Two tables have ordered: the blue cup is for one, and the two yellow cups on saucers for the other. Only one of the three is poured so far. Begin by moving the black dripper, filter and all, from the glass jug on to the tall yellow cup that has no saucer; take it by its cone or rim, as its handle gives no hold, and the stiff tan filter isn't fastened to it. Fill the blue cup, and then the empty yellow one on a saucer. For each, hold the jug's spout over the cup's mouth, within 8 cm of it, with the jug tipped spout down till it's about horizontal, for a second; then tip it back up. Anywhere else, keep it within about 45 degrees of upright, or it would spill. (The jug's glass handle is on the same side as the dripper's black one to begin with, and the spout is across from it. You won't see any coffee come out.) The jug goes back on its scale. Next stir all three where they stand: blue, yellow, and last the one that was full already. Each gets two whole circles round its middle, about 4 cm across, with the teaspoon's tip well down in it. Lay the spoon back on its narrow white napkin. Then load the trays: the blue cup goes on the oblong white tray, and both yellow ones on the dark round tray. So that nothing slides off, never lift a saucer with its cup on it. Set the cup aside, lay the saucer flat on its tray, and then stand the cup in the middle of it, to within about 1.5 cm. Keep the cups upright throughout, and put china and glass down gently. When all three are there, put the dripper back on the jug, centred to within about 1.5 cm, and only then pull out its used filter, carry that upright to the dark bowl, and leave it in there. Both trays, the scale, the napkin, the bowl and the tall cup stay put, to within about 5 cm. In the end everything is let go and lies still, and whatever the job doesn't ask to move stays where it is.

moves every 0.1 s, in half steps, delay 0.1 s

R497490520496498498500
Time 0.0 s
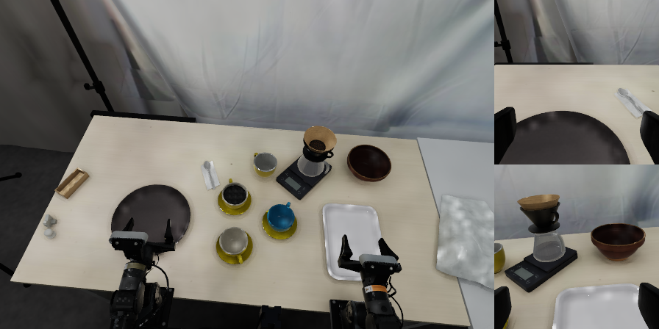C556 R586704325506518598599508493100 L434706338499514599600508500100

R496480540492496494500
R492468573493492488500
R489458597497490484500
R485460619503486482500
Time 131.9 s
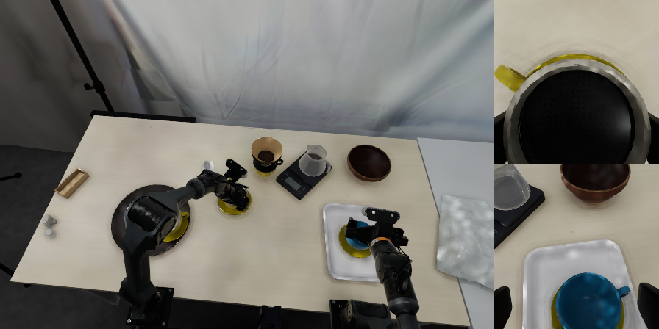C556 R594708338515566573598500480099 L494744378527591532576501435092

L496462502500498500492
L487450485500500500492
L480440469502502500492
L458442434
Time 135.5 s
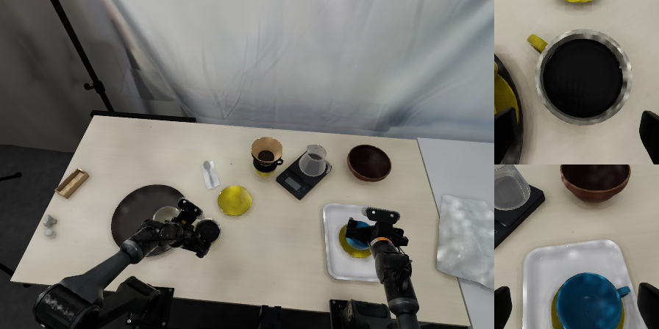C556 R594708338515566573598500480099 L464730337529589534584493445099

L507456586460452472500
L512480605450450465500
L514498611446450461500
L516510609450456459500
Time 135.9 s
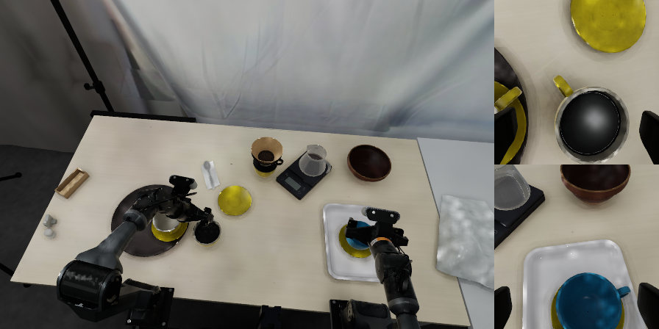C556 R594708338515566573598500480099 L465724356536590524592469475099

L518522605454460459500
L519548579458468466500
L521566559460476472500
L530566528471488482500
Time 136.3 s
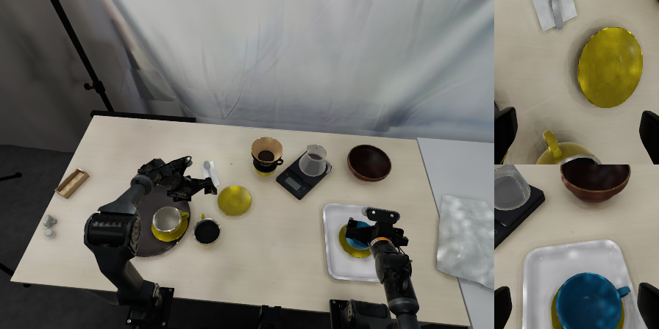C556 R594708338515566573598500480099 L467732374548586514587451504099

L537556512479496487500
L528530500490500493500
L518510499496500496500
L510498497
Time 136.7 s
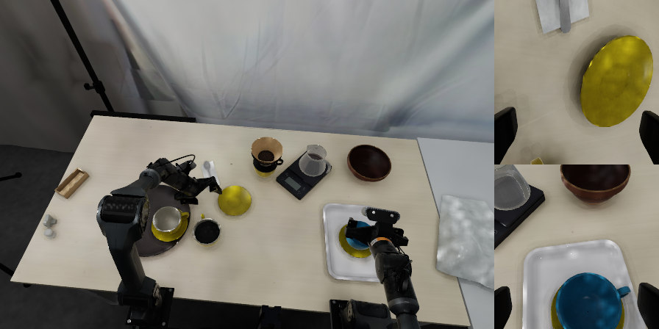C556 R594708338515566573598500480099 L471739376552585508584448512099

L508496496
L508496494
L508496494
L506496496
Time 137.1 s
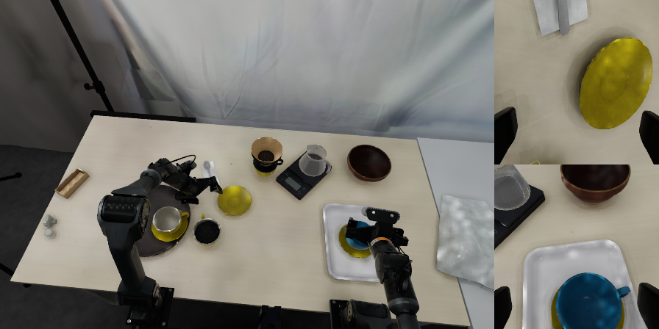C556 R594708338515566573598500480099 L471739376552585509584448512099

L504498496
L502498498
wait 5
L502498498500502498460
L500498498500502500460
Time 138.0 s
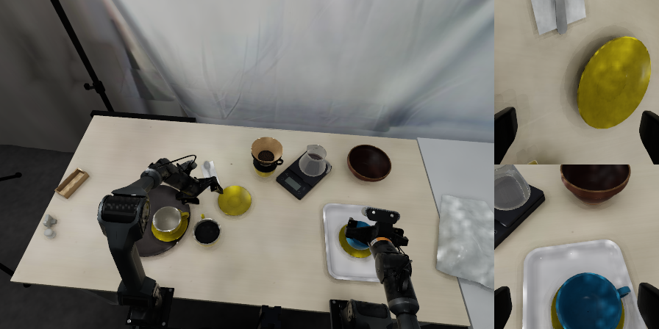C556 R594708338515566573598500480099 L471739376552585508584447512086

L500498500500502500460
L500500500500500500460
L506522498500500500472
L514544495500500500488
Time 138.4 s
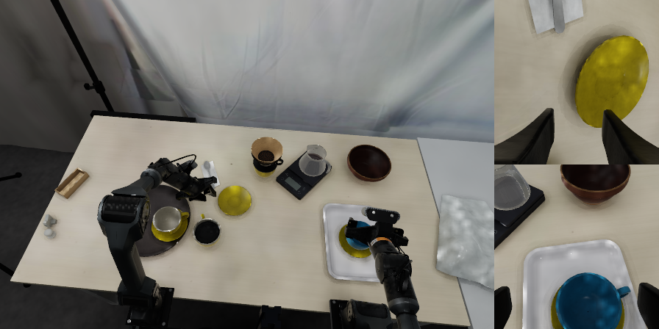C556 R594708338515566573598500480099 L472739376553585508584447512028

L520560495
L522570495
L522560499
L524548501
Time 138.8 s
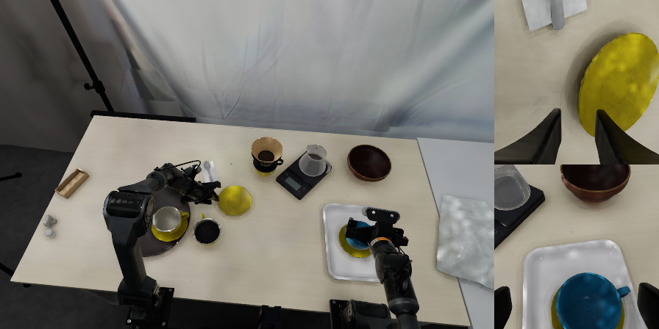C556 R594708338515566573598500480099 L476747375553584508584446511026

L524532501
L522522501
L518518503
L514514505
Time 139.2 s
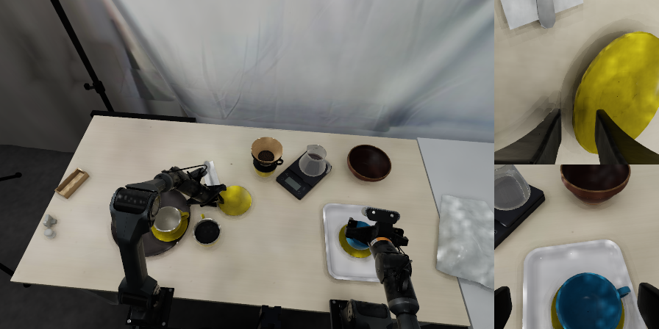C556 R594708338515566573598500480099 L480751375553584507584446510026

L510512507
L508510508
L504510506
L500508506
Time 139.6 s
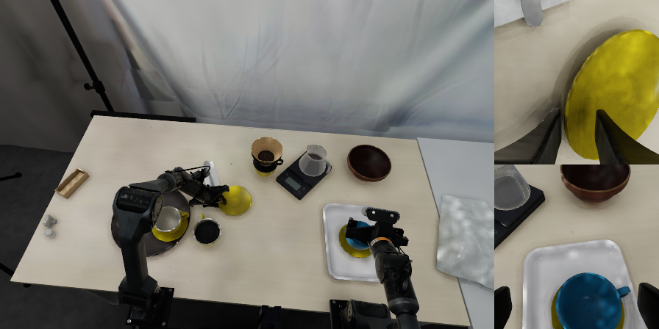C556 R594708338515566573598500480099 L482751375553584507584446510026

L498508506
L498508506
L498508506
L498506504
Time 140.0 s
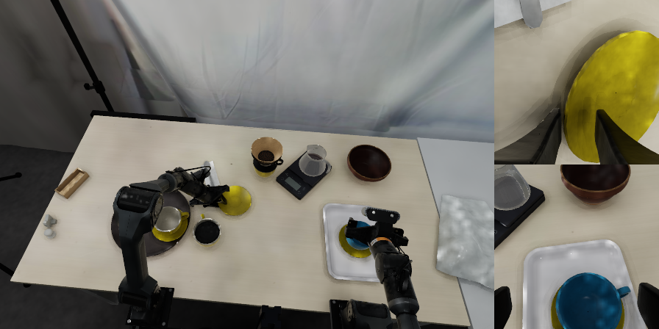C556 R594708338515566573598500480099 L481752375553585508584447511026

hold
hold
hold
L500502500500500500474
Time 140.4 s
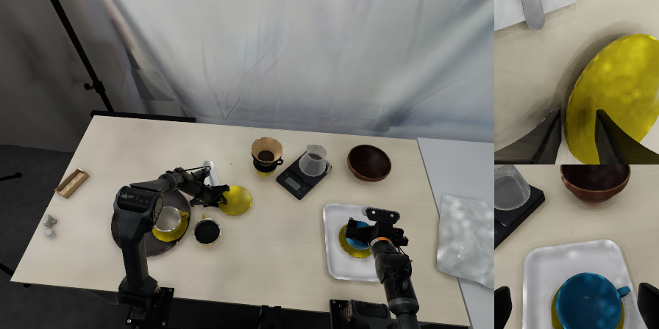C556 R594708338515566573598500480099 L481752375553585508584447511026

L500500498500500500474
L500500500500500500484
L498504498500500502485
L498506498500500502486
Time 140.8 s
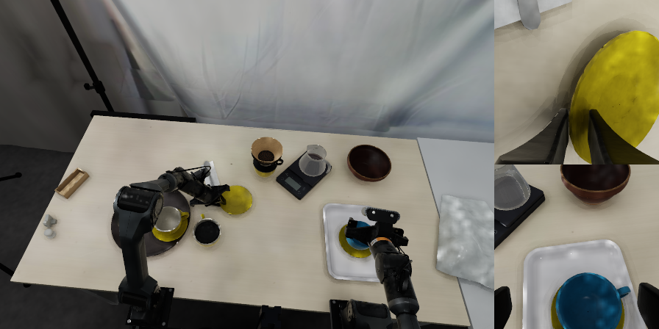C556 R594708338515566573598500480099 L482751375553584508584446510015

L498506498
L498500498
L498496498
L502478500
L506464500
L512448501
L516442503500500502488
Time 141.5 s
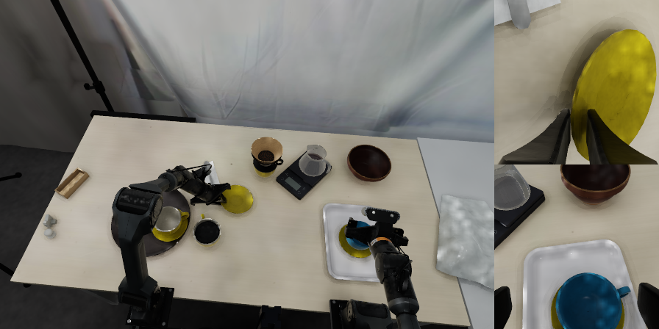C556 R594708338515566573598500480099 L483747376553584509584446511011

L520440501500500502490
L524442499498502502493
L518442495498502502495
L514438493
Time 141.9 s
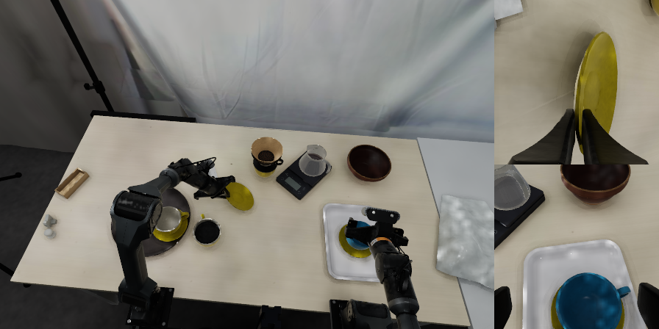C556 R594708338515566573598500480099 L487739378552585509584447513005

L490430505500502500500
L469426518502500500496
L430432532502492500497
L398440542502486500497
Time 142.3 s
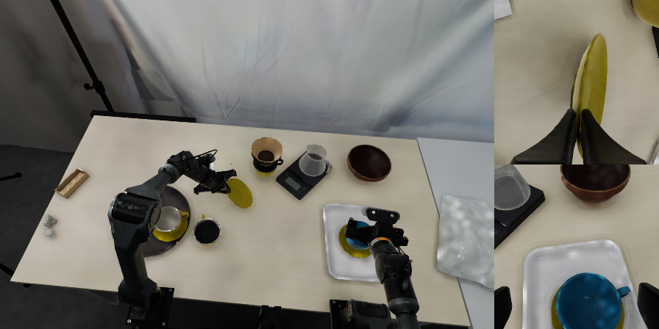C556 R594708338515566573598500480099 L485731380552585509584447514004

L364454532502478502497
L345462515502474502497
L333472495502470502497
L331480480500470502497
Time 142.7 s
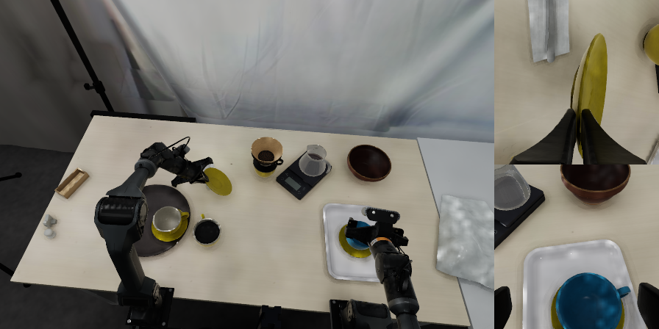C556 R594708338515566573598500480099 L461726386550585518580447528004

L334486467500470500497
L338488461500470500497
L339490455502470500497
L343492453502470500497
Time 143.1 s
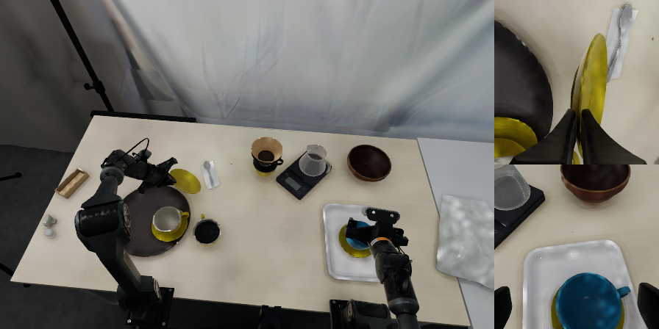C556 R594708338515566573598500480099 L433726382545585527573448545004

L354496442502474500497
L366500434502476500497
L393510418500482500497
L415518407500486500497
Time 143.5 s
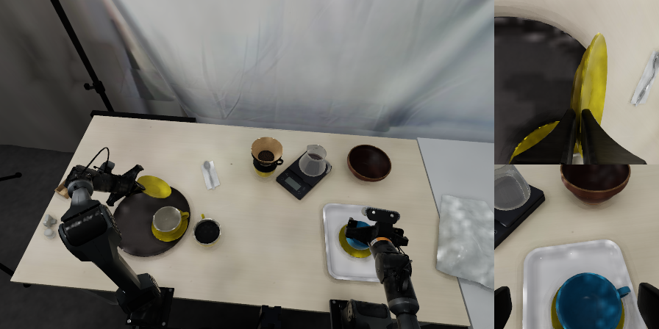C556 R594708338515566573598500480099 L409727373539585535564448557004

L445526421500494498497
L466532438502498498497
L480530459
L484532471
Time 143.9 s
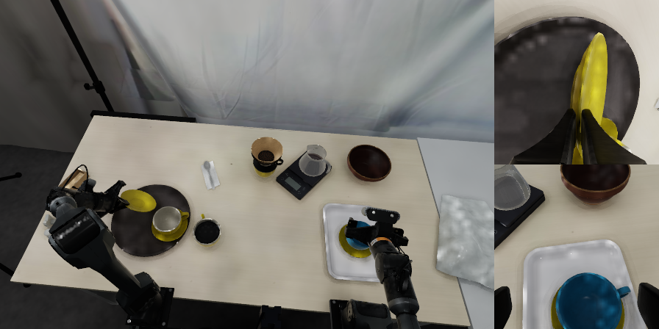C556 R594708338515566573598500480099 L401733363538585536561448559004

L487524481
L489518485
L495508488
L497506490
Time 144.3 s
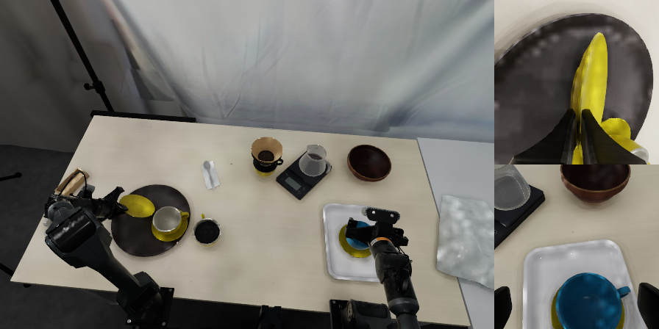C556 R594708338515566573598500480099 L399736361538585537562447558004

L497506490
L497506490
L497506490
L497506490
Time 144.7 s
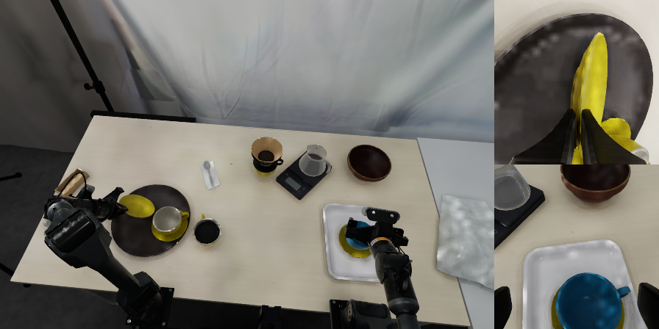C556 R594708338515566573598500480099 L399736361539584538561446558004

L498504492
L498504492
L498504494
L498502496
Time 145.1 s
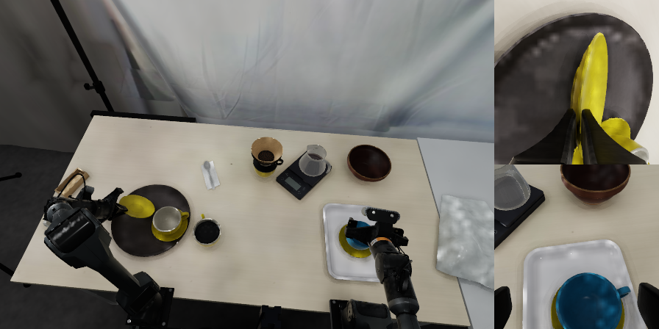C556 R594708338515566573598500480099 L399736361539584538561446558004

L500502496
L500502496
L500502496
hold
L496510494498500502509
L489520491
L485530487
L485534487
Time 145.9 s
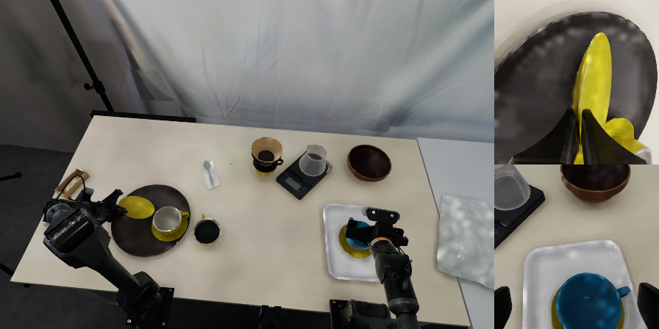C556 R594708338515566573598500480099 L398738359539584537560446559005

L483534489500502500509
L483536491
L483538491
L486538493502500502509
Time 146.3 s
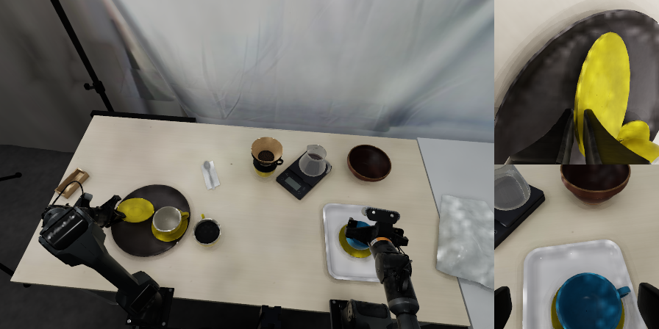C556 R594708338515566573598500480099 L396743357540584537561445558008

L488538495
L490536497
L492528500498498502509
L494528500
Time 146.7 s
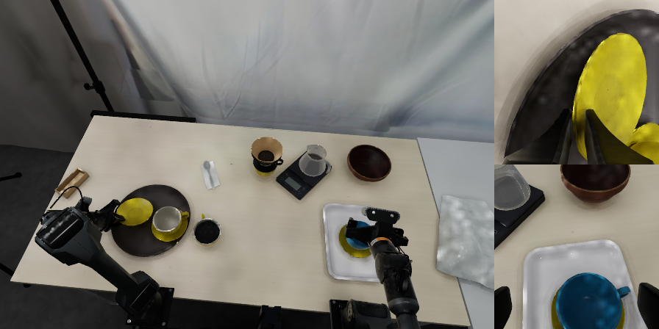C556 R594708338515566573598500480099 L394746355540584538562445556011

L494528502
L498524502498498502509
L498518504
L500516504
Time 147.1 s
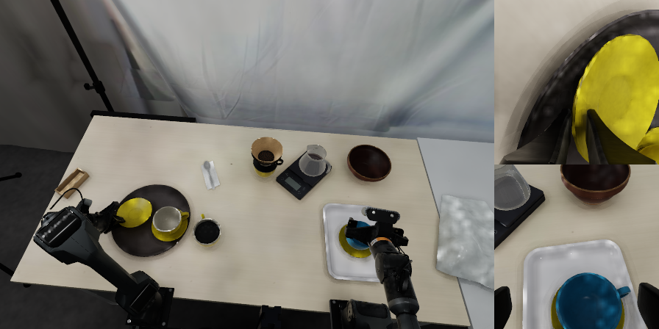C556 R594708338515566573598500480099 L394749355539584537563446556013

L500512506
L500510506
L500510506
L500510506
L502510506
L502510506
L500506502498496498514
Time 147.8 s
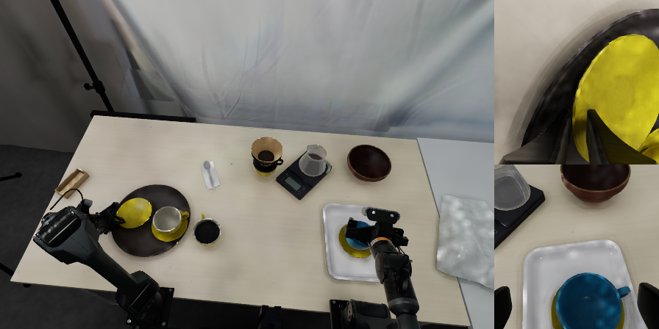C556 R594708338515566573598500480099 L393749355539584537563446556013

L500500500498496498508
L502496502
L500494502
L492478492
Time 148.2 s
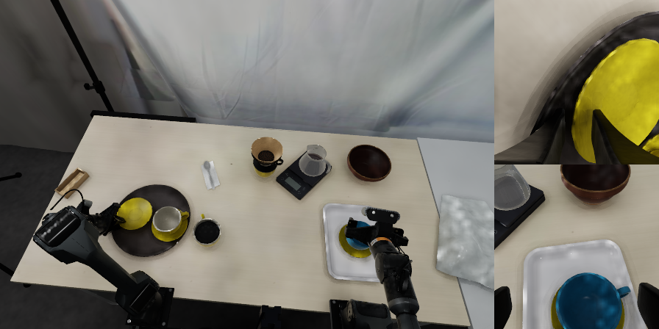C556 R594708338515566573598500480099 L393750354538585537562447557021

L481462483
L481446475502496502500
L485432479504496506500
L519416485507504514500
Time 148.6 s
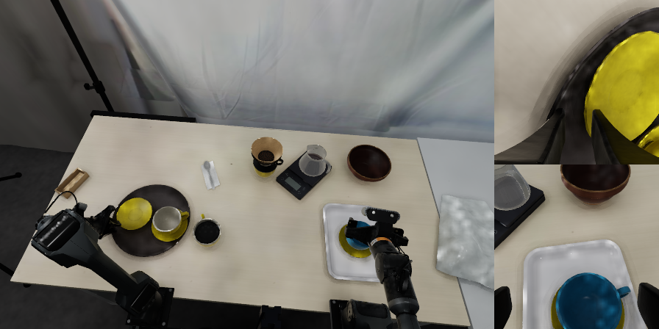C556 R594708338515566573598500480099 L389745349536586537563449559021

L553406485507512518500
L599418478503524524500
L629432473500534528500
L648454467500548534500
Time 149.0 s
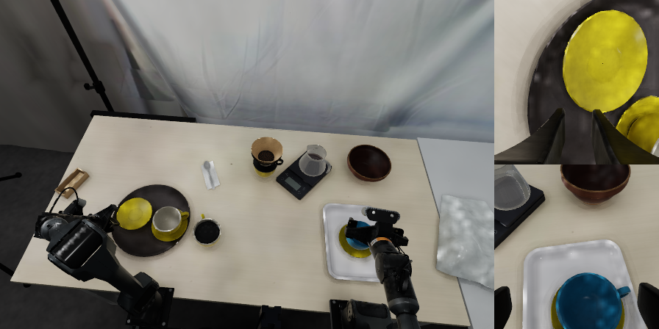C556 R594708338515566573598500480099 L401733345526590535575458551021

L648470465502556540500
L638482468510562539500
L629488471514564537500
L619490475520568531500
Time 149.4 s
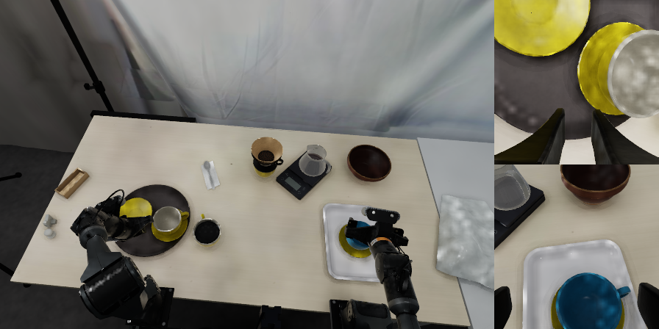C556 R594708338515566573598500480099 L424730338517594528596477518021

L615490475522568527500
L609490478523570519500
L609490478525572515500
L609488476525572509500
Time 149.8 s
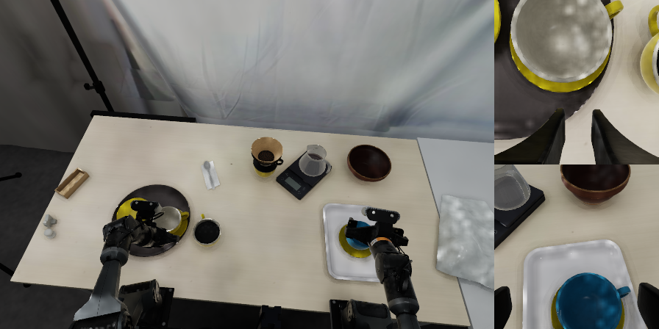C556 R594708338515566573598500480099 L442730333516593532596492475021

L609488476522572505500
L597496486516560501500
L588504495510550501500
L569516514506530500500
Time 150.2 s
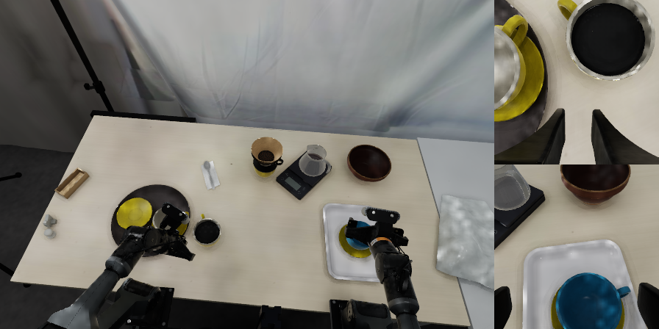C556 R594708338515566573598500480099 L456730329525591533580500440021

L556526525502514498500
L537516524502504496500
L525504513
L516496503
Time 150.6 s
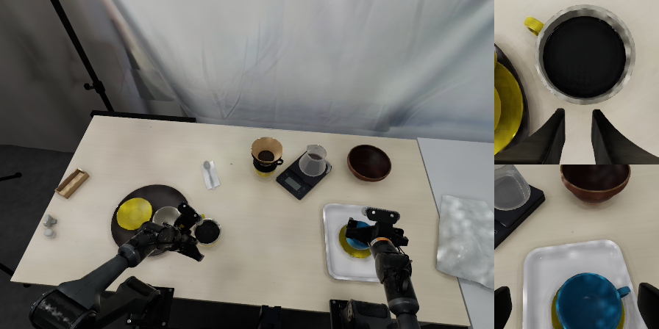C556 R594708338515566573598500480099 L461734332525591532576502435021

L514494499
L512494499
L512494499
L510494501
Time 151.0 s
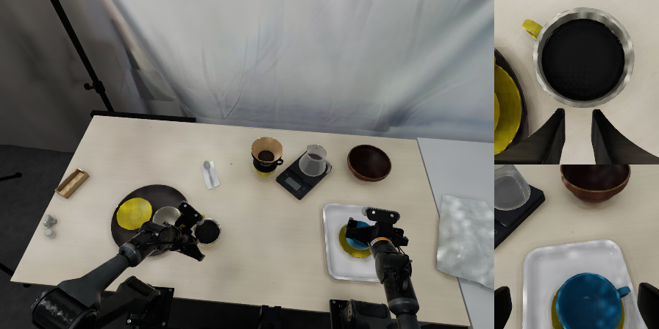C556 R594708338515566573598500480099 L462734332526591532575501434021

L508496502
L506494502
L506496502
L504496502
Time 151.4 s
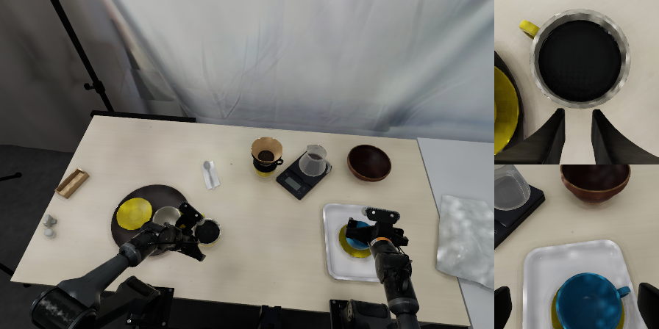C556 R594708338515566573598500480099 L463734332527591531576500435021

hold
hold
hold
hold
L500500500500500500540
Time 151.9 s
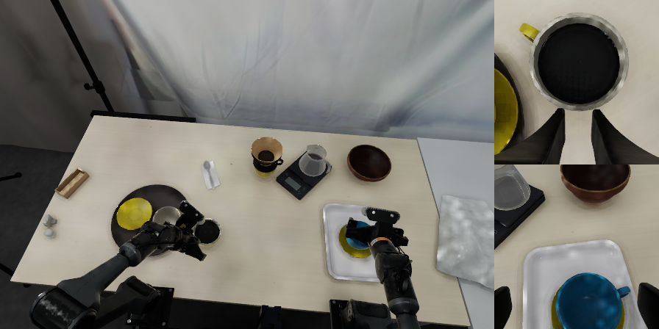C556 R594708338515566573598500480099 L463734332527591532576500435021

L500500500500500500540
L500500500500500500540
L500500500500500500540
L507516510500500500534
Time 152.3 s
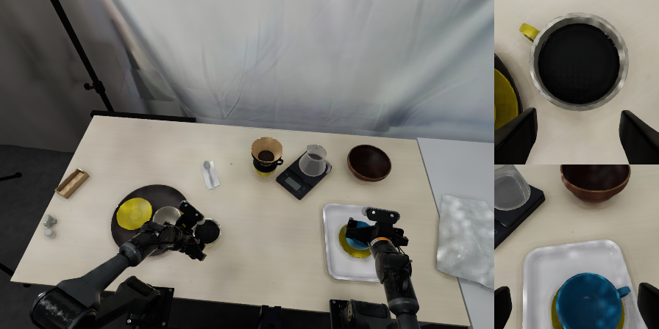C556 R594708338515566573598500480099 L463734332527591532576500435082

L511534519500500500518
L524546533502500500505
L528556538
L528550536
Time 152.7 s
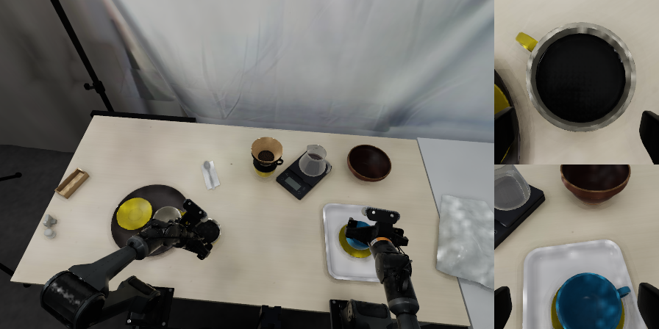C556 R594708338515566573598500480099 L466740337527591532577499436099

L528538534
L524524529
L519518525
L513514517
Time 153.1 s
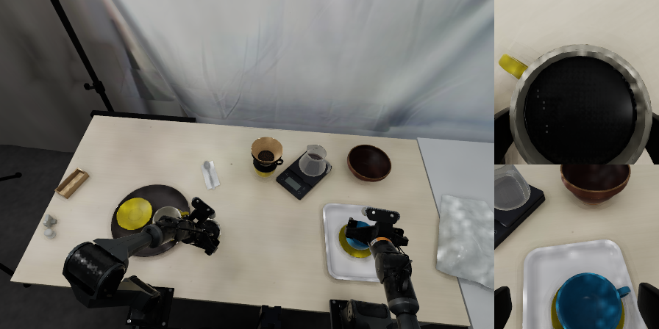C556 R594708338515566573598500480099 L470745342527591531577499436099

L511510513
L506506508
L504502504
hold
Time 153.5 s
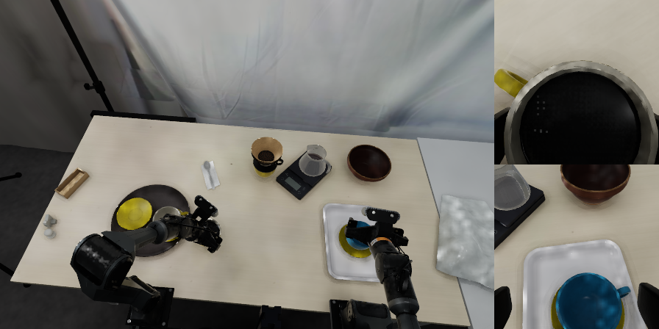C556 R594708338515566573598500480099 L472746344527591532577499436099

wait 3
L500502500500502500492
L498502498500502500492
L498500498500502500485
L498500500500500500485
